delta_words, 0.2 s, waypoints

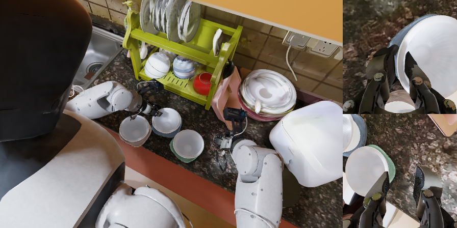R 182 720 326, -20 74 64, 97 26 0, 35. L -56 801 480, 56 81 19, 64 -28 -71, 8. Camera 850, 0 86 51, 100 0 0

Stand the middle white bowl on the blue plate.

R right 0 tipaway 0 open 1 L right 1 up 1 away 2 tipaway 0 close 7
